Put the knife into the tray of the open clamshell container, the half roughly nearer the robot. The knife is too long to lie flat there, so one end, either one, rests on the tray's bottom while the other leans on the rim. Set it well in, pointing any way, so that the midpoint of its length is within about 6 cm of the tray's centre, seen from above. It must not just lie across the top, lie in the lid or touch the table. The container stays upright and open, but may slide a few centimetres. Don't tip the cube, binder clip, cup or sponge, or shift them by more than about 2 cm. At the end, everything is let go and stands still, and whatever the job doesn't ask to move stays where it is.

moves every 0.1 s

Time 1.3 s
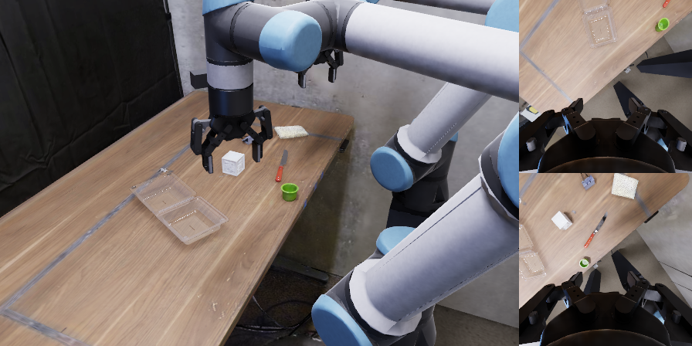C531 R539608540503600497590499543085 L487604426499600501591500542085

R497503502500501500500
R490513506500504500500
R481528512501509500500
R473544515501514500500
R468557515501518500500
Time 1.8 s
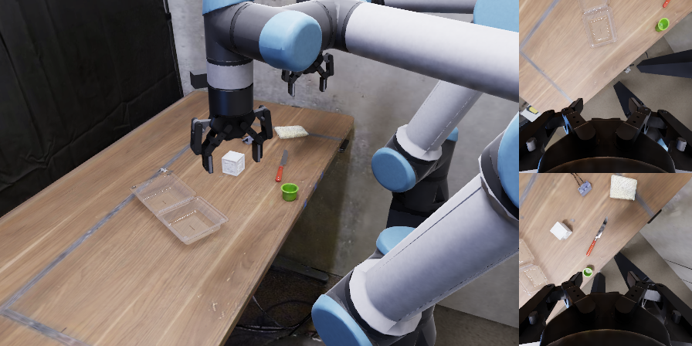C531 R532619545502600498595499531085 L487604426499600501591500542085

R466566512501520500500
R468572508501521500500
R472574502501521500500
R477573497500521500500
R482567492500519500500
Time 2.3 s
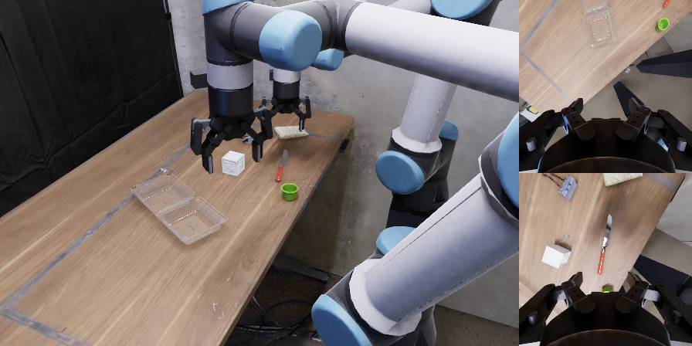C531 R518650548500600500600500499085 L487604426499600501591500542085

R488557491500516500500
R494543490500512500500
R498528492500508500500
R500513495500504499500
R501505497
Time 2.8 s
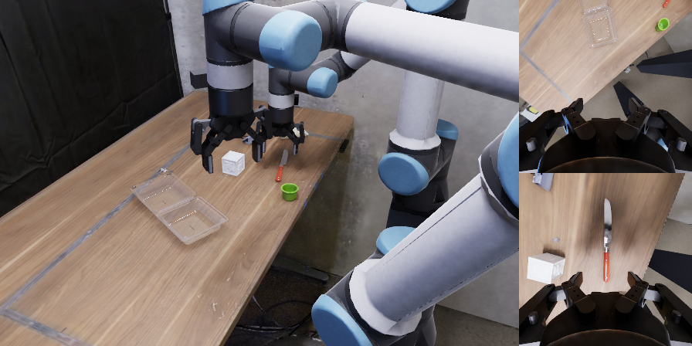C531 R515664545500600500599500484085 L487604426499600501591500542085

R502502498
R502502498
R502502499
hold
hold
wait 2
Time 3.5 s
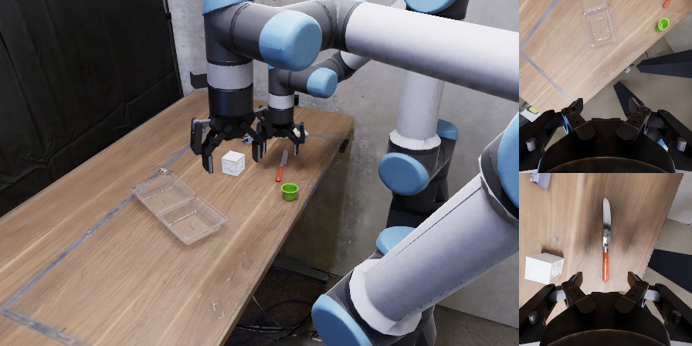C531 R515665545500600500599500484085 L487604426499600501591500542085

R500506499500500500460
R500511499500500500460
R500514499500500500460
R501511500500500500474
R500510500500500500489
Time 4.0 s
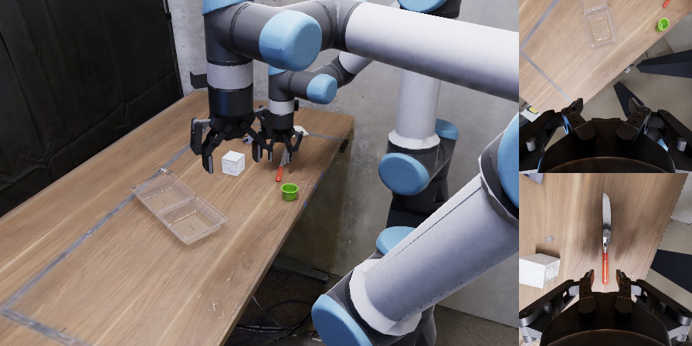C531 R515669544500600500599500484042 L487604426499600501591500542085

R500509500
R500509500
R500508500
R500508500
R500507500
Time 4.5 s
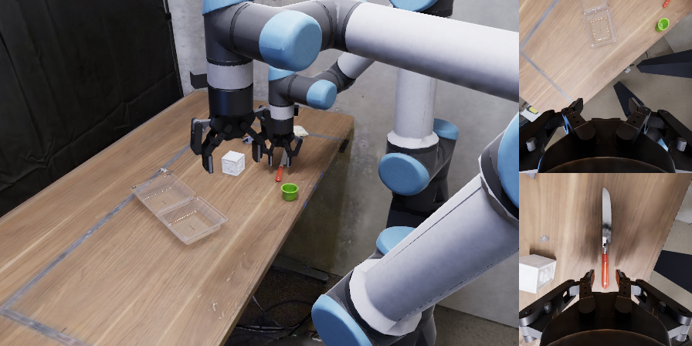C531 R515673544501600500599499484042 L487604426499600501591500542085

R500506500
R500505501
R500504501
R500504500
R500504500
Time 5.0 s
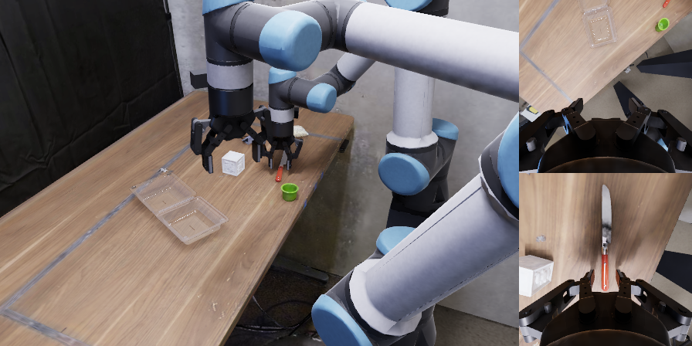C531 R516675544501600500599499484042 L487604426499600501591500542085

R500504500
R499503501
R499503501
R499503501
R500503500
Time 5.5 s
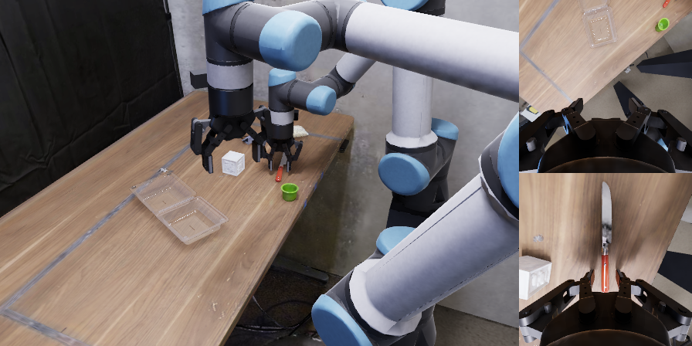C531 R516677544501600500599499484042 L487604426499600501591500542085

R500502500
R500502500
R499502501
R499503501
R499503501
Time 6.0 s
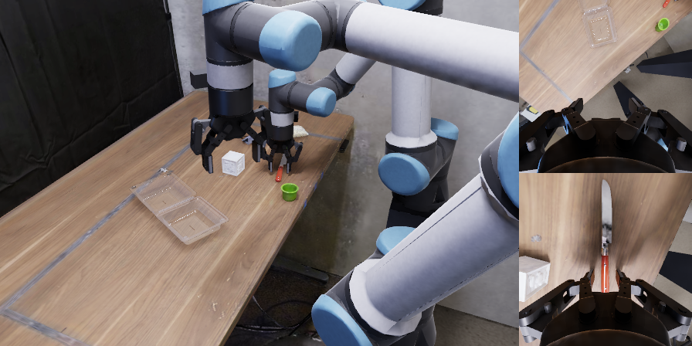C531 R516678544501600500599499484042 L487604426499600501591500542085

R500503500
R500503500
hold
hold
hold
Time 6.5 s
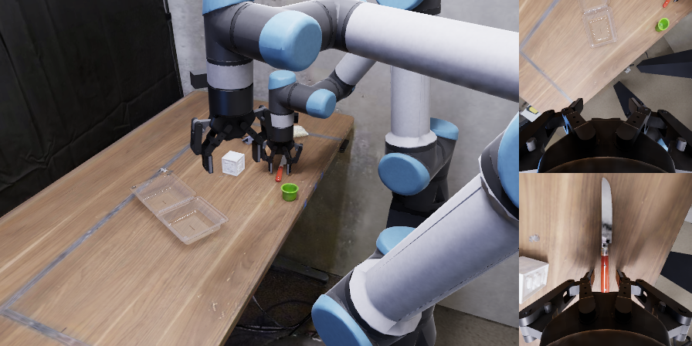C531 R516679544500600500599500484042 L487604426499600501591500542085

hold
hold
R500500500500499500460
R500500500500499500460
R500500500500500500460
R500500500500500500475
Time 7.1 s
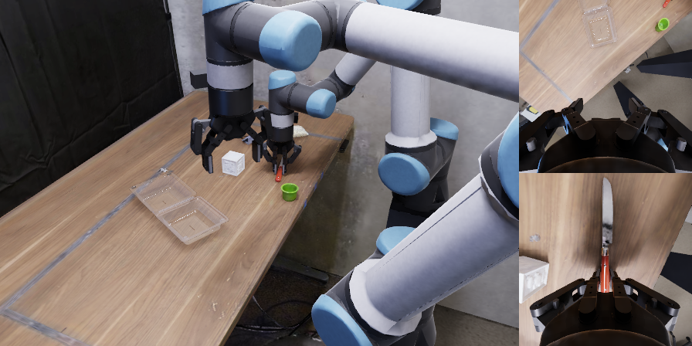C531 R515679544500600500599500484016 L487604426499600501591500542085

R500500500500500500484
R500500500500499500484
R500500500500500500484
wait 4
R500494500
R500488500
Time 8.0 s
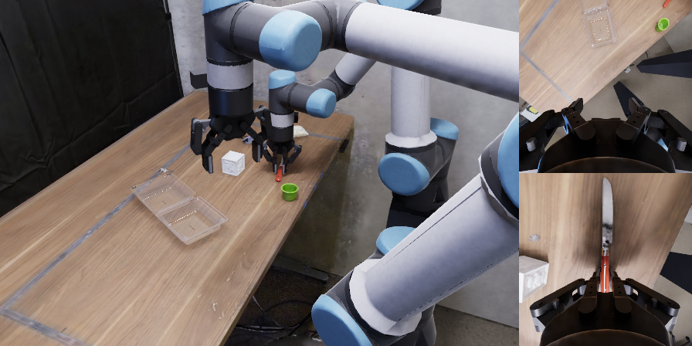C531 R516678544501600500599499484016 L487604426499600501591500542085

R500483500
R499482501
R499481501
R499481501
R499486501
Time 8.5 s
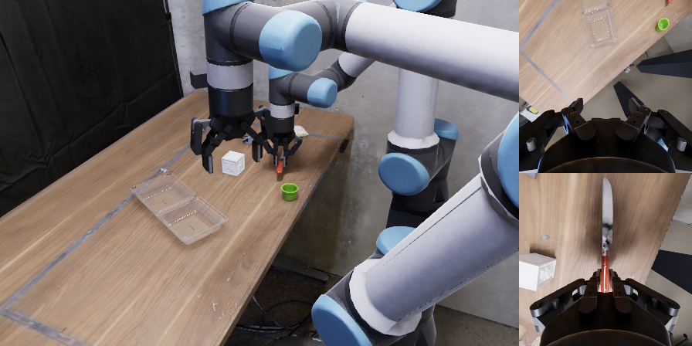C531 R516671544501600500599499484016 L487604426499600501591500542085

R498486501
R498485501
R498481501
R499481501
R499481501
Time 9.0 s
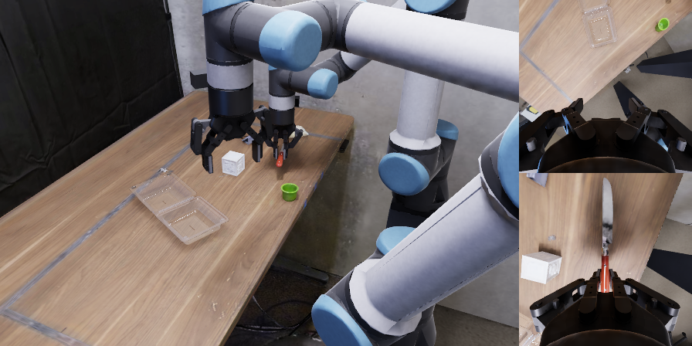C531 R516665544501600500599499484016 L487604426499600501591500542085

R499481501
R498485502
R498491502
R499496501
R499497501
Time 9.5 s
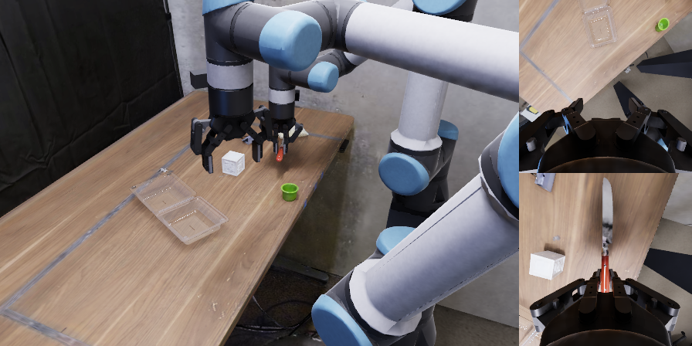C531 R516661544501600500599499484016 L487604426499600501591500542085

R499497501
R499498501
R499498501
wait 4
R497500499500499500490
R488499495501492501490
R475498489502483502490
R462498481503473504490
R452499472504465504490
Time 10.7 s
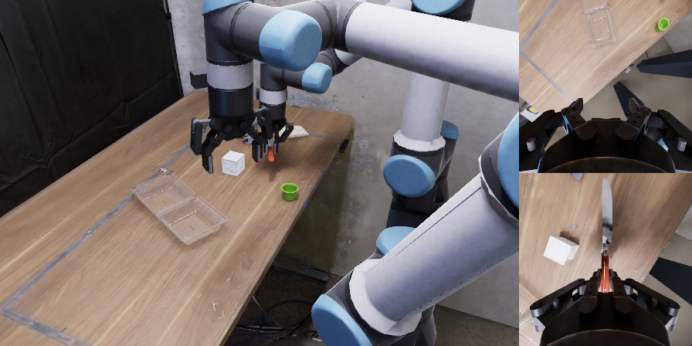C531 R508659541498600502600502502016 L487604426499600501591500542085

R444499462505459505490
R438499452506454505490
R436500443506452506490
R437502434506450506490
R442503427507451507490
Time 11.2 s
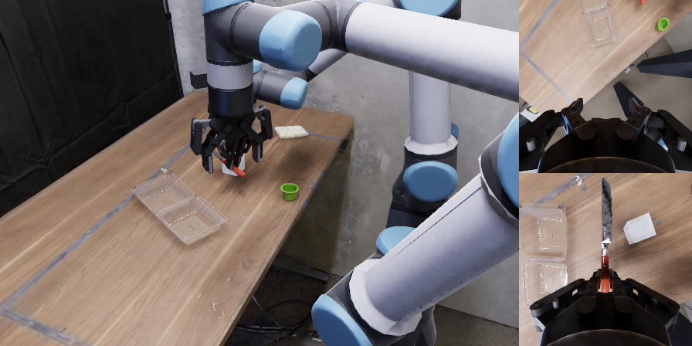C531 R478658516484599505568507573016 L487604426499600501591500542085

R447503423507452507490
R455504423507456506490
R463505428507461505490
R473505436506468505490
R481504450504475504490
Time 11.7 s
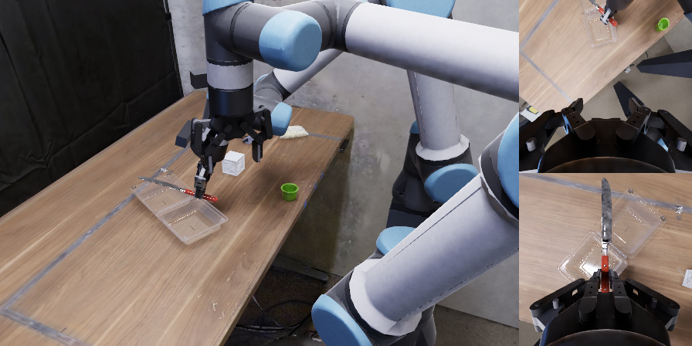C531 R461659484472596502512502599016 L487604426499600501591500542085

R489504468503484502490
R496503485501493501490
R499503495
R500502499
hold
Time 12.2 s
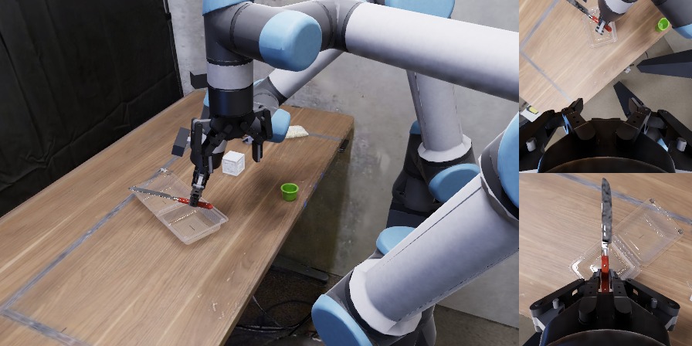C531 R459660478471596500502500600016 L487604426499600501591500542085

hold
R501502500
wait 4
R501506499
R502512498
R502513497
R502512497
R502511498
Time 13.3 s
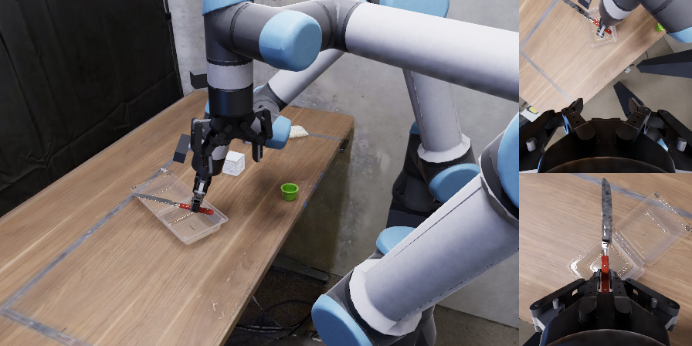C531 R459664477471596500502500600016 L487604426499600501591500542085

R502512498
R501511499
R501510499
R501509499500499499490
R501508499
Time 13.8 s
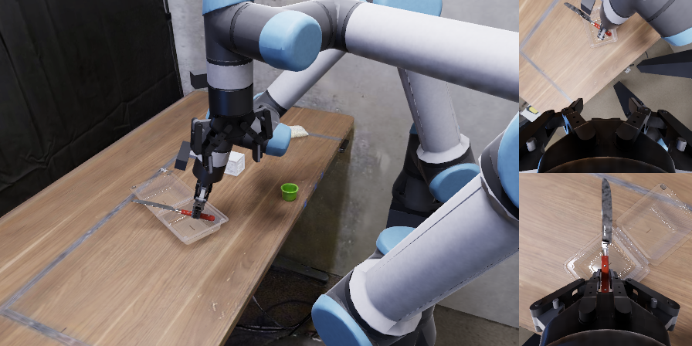C531 R459669477471596500501500600016 L487604426499600501591500542085

R501507499
R501506499
R501506499
R500505499
R500505499
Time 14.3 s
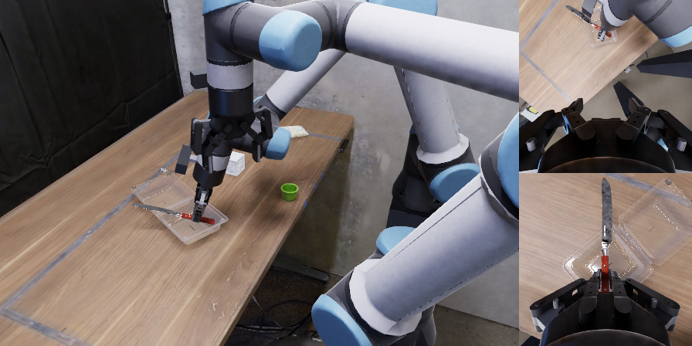C531 R460671477471596500501501600016 L487604426499600501591500542085

R501504499
R501504499
R501504499
R500504499
R500504499
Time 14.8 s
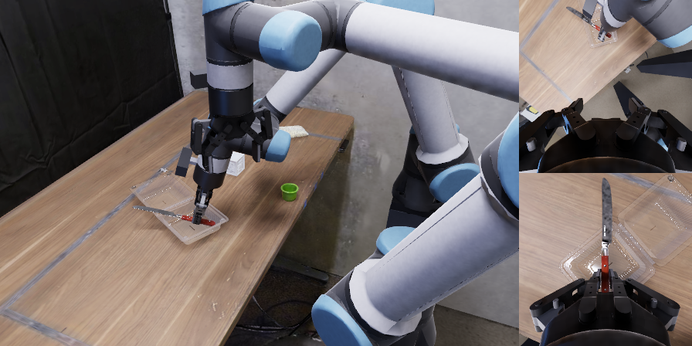C531 R460673477471596500501501600016 L487604426499600501591500542085

R501503499
R501503499
R501503499
R500503499
R500503499
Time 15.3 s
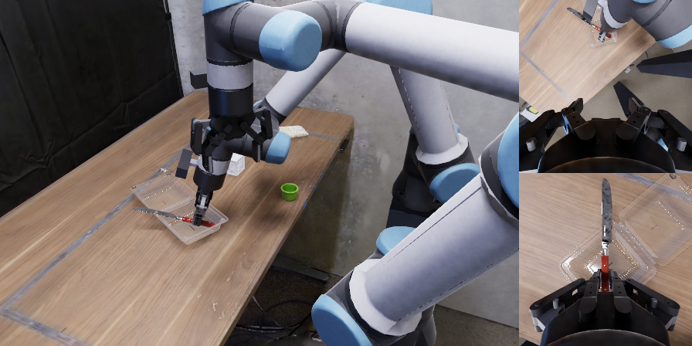C531 R460674477471596500501501600016 L487604426499600501591500542085

R501504499
R501503499
R501503499
R500502499
hold
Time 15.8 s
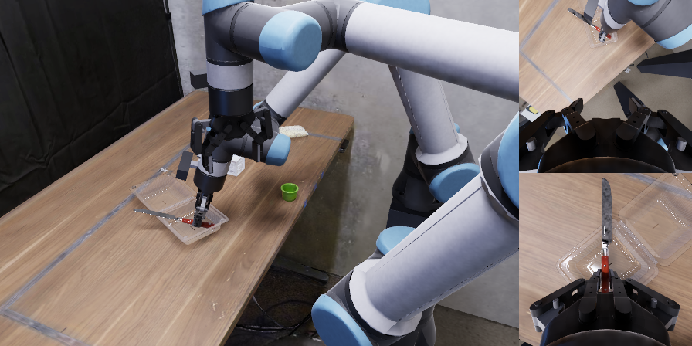C531 R460675477471596500501501600016 L487604426499600501591500542085

hold
hold
hold
R500500500500500500529
R500500500500500500529
R500499500500500500529
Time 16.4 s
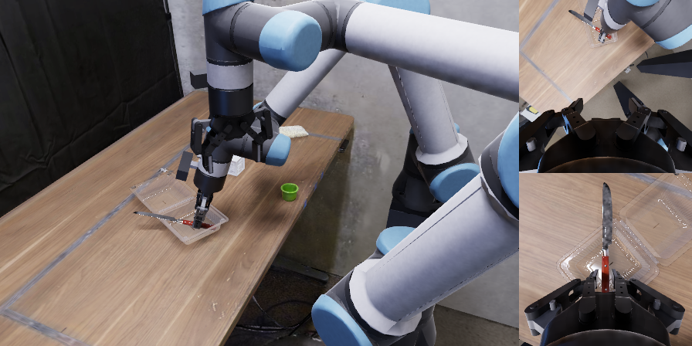C531 R460675476471596500501500600032 L487604426499600501591500542085

R500499500500500500519
R500499500500500500507
hold
R500493500
R500487500
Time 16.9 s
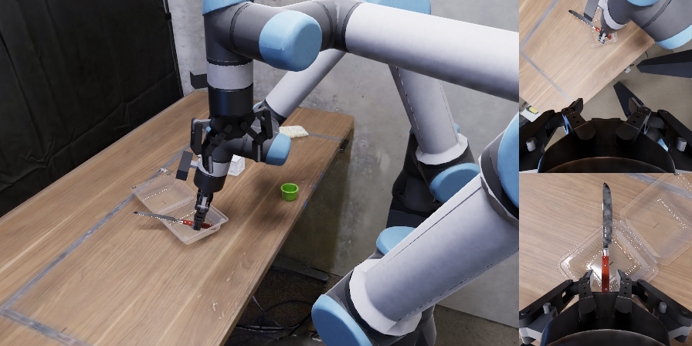C531 R460674476472596500501500600045 L487604426499600501591500542085

R500482500
R499481500
R499481500
R499481500
R499484500
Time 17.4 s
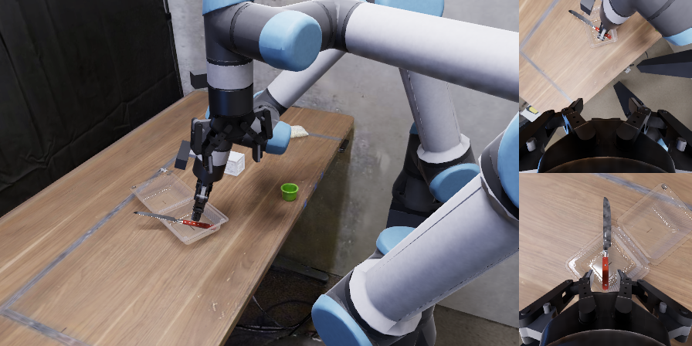C531 R460667476472596500501500600045 L487604426499600501591500542085

R499484500
R499483500
R500481500
R500481500
R500481500
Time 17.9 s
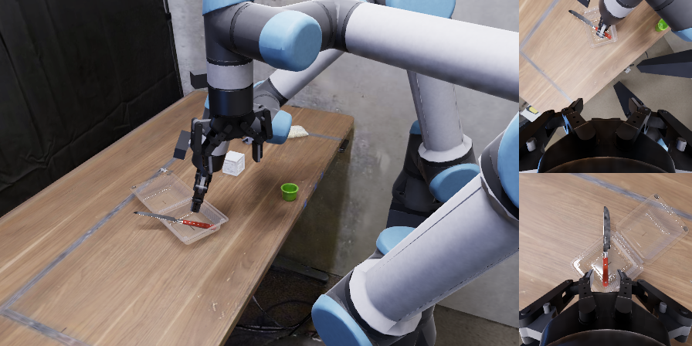C531 R460661476472596500501500600045 L487604426499600501591500542085

R499480500
R499483500
R499489500
R499495500
R499497500
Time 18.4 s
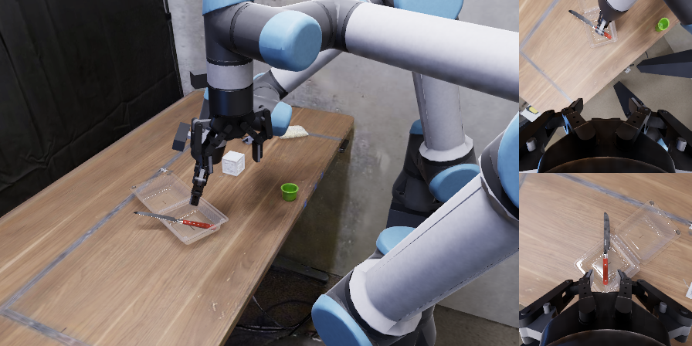C531 R460656476472596500501500600045 L487604426499600501591500542085

R500498500
hold
hold
hold
hold
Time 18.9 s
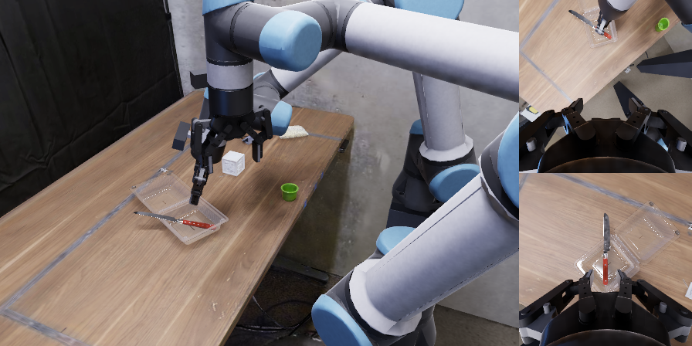C531 R460655476471596500501500600045 L487604426499600501591500542085

hold
hold
hold
hold
hold
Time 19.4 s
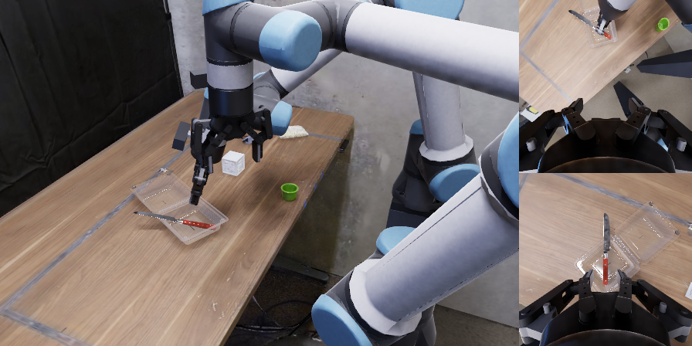C531 R460655476471596500501500600045 L487604426499600501591500542085

hold
hold
hold
hold
hold
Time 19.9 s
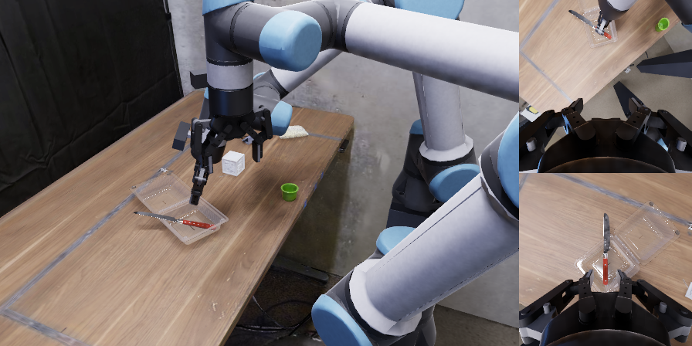C531 R460655476471596500501500600045 L487604426499600501591500542085

done
